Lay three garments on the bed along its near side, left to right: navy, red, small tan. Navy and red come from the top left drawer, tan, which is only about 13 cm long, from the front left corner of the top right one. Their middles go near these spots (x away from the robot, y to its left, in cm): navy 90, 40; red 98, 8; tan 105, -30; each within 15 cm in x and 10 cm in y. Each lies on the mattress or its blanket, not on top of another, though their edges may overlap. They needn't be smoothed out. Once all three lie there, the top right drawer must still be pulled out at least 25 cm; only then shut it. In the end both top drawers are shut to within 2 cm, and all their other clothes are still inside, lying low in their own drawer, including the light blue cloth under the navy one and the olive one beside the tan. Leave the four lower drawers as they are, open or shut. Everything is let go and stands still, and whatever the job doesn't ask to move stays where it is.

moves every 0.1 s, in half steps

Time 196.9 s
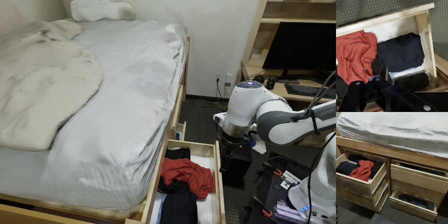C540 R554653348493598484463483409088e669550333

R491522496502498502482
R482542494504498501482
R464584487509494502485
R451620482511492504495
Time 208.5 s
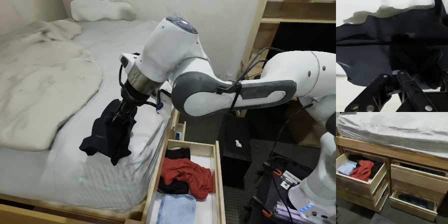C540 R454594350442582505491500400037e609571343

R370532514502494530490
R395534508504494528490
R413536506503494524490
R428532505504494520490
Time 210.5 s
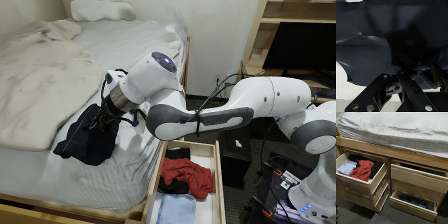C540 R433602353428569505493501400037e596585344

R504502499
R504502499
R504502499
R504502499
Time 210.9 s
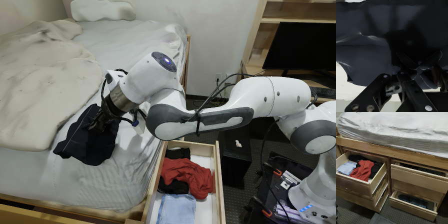C540 R433602353428569505493500400037e596585344

R504500499500500498533
R506500499500500498533
R506500499500500498533
R508498498500500498525
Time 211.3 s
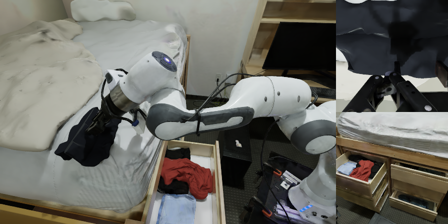C540 R433602353428569505493500400059e596585344

R508500500500500498515
R510500500500500498506
R528486498
R545472499
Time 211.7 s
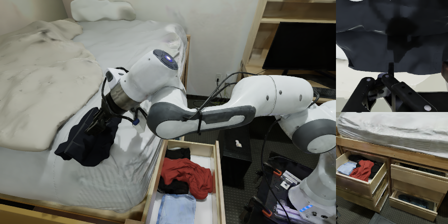C540 R434600352427568505494500400070e598583344

R581442497
R612420498499502494500
R650420504494508491500
R678430509491512486500
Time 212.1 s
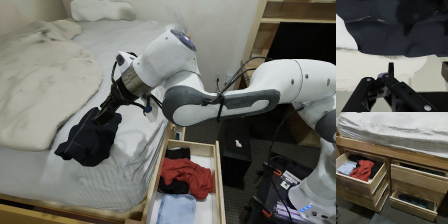C540 R445586352427568505493499400070e609571343

R701464514485522479500
R715496519480530474500
R721518520478534472500
R721528520475536471500
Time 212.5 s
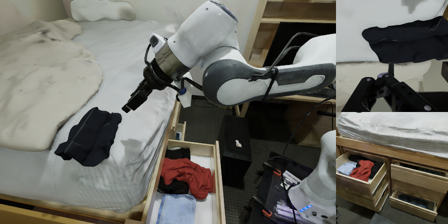C540 R471580356434575507480492402070e631556342

R719538520473540471500
R715542521474542473500
R702560526472546473500
R693578530472550473500
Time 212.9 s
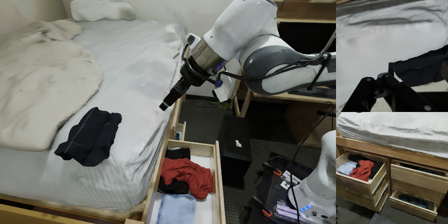C540 R500584361446584509460483410070e652550340

R665608536472556475500
R642630541473558477500
R607654540473558479500
R581666542475558481500
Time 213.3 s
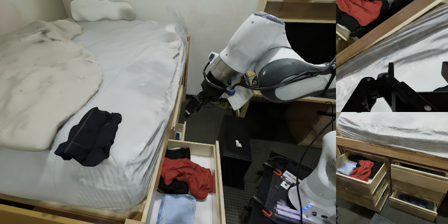C540 R520603368459591509435478428070e664549338

R552670544479558486500
R532670544481556490500
R520670545483556489500
R512670545483556489500
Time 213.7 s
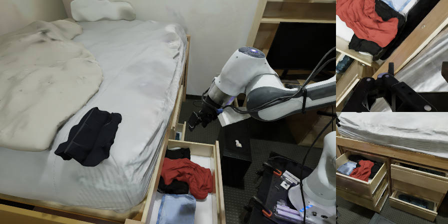C540 R528629375469595508416477451070e663549339

R506670546483554489500
R502670547483554489500
R500670547483554489500
R498672547483552489500
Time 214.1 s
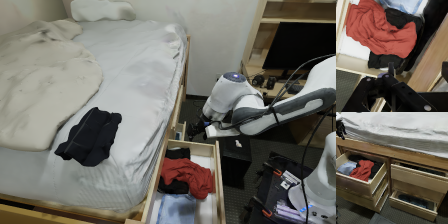C540 R532655382477597507405479477070e652550342

R491672545485550489500
R487674544485546489500
R478678542487540488500
R470680539490536490500
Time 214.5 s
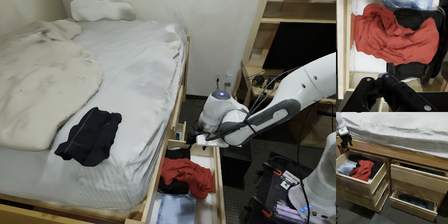C540 R535681388485599504401485499070e637554349

R457682536492528490500
R446682534494524489500
R437680532496518489500
R433680531496516489500
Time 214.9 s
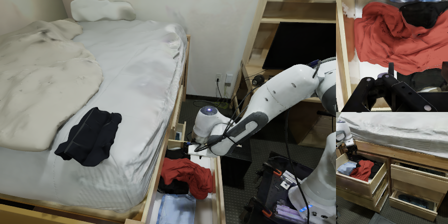C540 R533706393492600502401491510070e620564356

R436654524498512492500
R439630519499510494500
R447584511499506496500
R456546503
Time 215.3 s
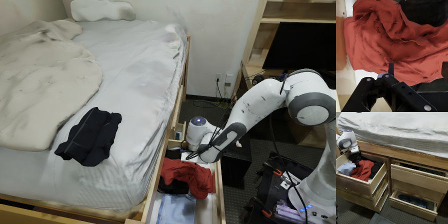C540 R529724396496600501401496514070e607576362

R463518498
R470506494
R476504493
R480506492
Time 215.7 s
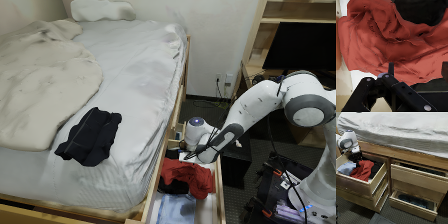C540 R527724397495600501401495514070e606578362

R484508491
R490508494
R495508497
hold
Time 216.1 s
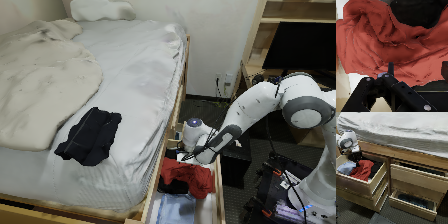C540 R525725396495600501401495515070e604579362

hold
R502498502
R504496501
R504496501
R504496501
R504496501
R504496499
R504496499
R504496499
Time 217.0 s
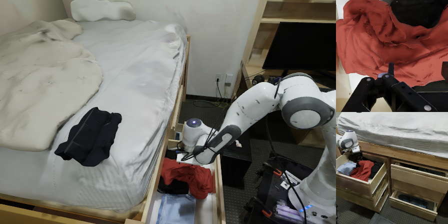C540 R525726396496600501401495515070e604580362

R503496497
R503496497
R502496498
R502496498
R503496497
R503498497
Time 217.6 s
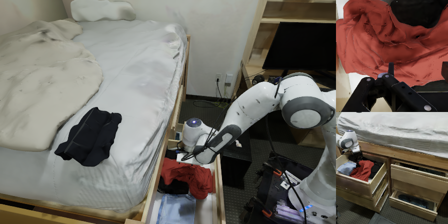C540 R525725396495600501401495515070e604580362

R503500497
hold
hold
hold
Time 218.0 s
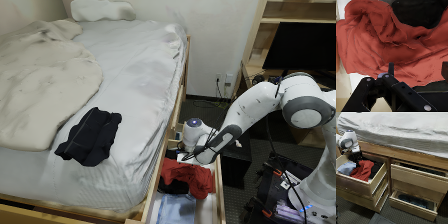C540 R525725396496600501401496515070e605579362

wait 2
R494526501
R491552504
R485588505
R475620507
R468620511
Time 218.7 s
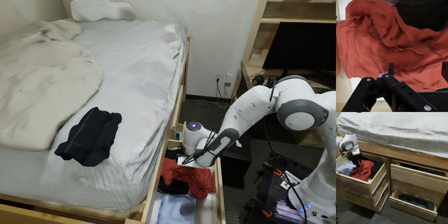C540 R527731395497600500401497515070e602583363

R466606512
R466586513501502506500
R468568513501502506500
R470548511501502506500
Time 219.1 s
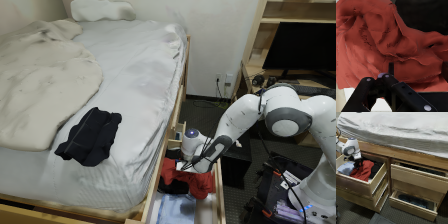C540 R526744396498600500401498515070e597592365

R472534510501502506500
R475524507501502506500
R477518507501502506500
R479518507
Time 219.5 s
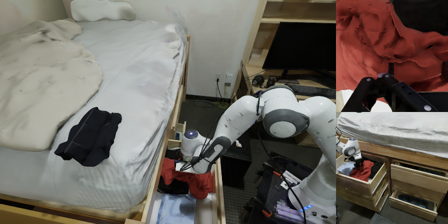C540 R525746396497600500401497515070e596594365

R481518506
R483518506
R489516504
R492510502
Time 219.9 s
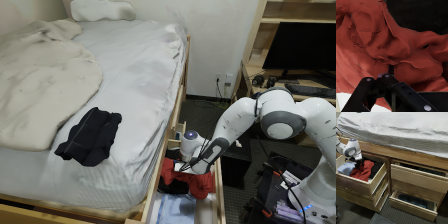C540 R523748397495600501401495516070e595596366

R496504501
hold
hold
hold
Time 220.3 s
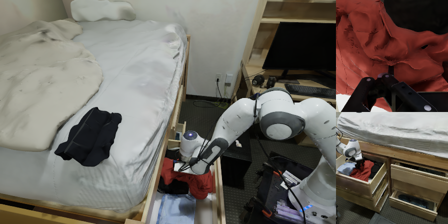C540 R522748397495600501401495516070e594596366

hold
R504498499
R504498499
R504498499
R504498499
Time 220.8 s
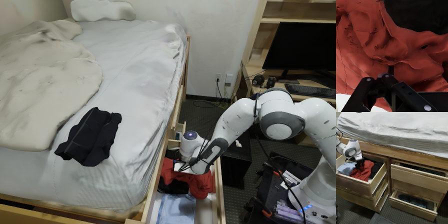C540 R522748397495600501401495516070e594596366

R504498499
R504496499500500500460
R504496499500500500460
R504494499500500500460
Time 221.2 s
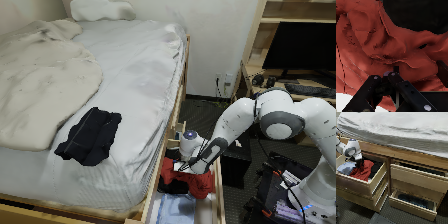C540 R522748397494600501401494515052e595596366

R508496498500500498460
R506496499500500498460
R506496499500500498460
R506474499500500498460
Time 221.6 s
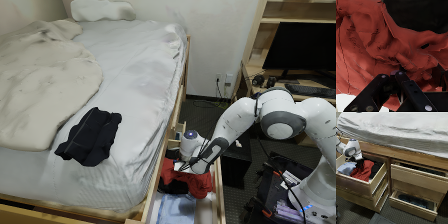C540 R522747397494600501401494516041e595595365

R506452499500500498460
R510406498500500500490
R516364497500500502490
R523326495501500504490
